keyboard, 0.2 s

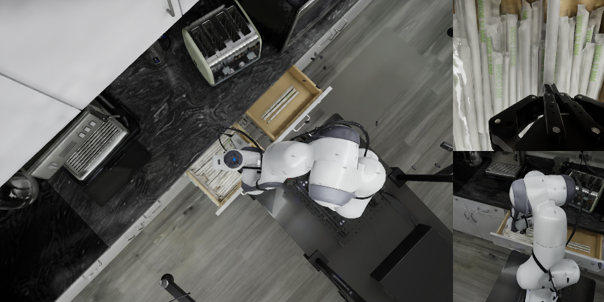R 30 1343 64, 1 100 0, 73 -1 -68, 4. Camera 1239, 0 100 9, 100 0 0

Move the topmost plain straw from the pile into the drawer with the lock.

> a2 r26 w4 e1 x4
